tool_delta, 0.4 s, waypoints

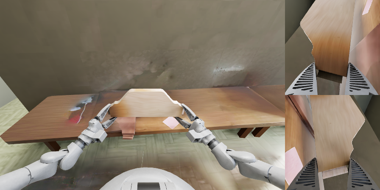R 243 535 551, -48 -8 87, 23 -97 3, 98. L -201 536 552, 48 -8 87, 23 97 -4, 99. Base. Camera 675, 0 59 81, 100 0 0

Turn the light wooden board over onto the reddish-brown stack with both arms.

R500500500500500500490 L500500500500500500489 B496519506
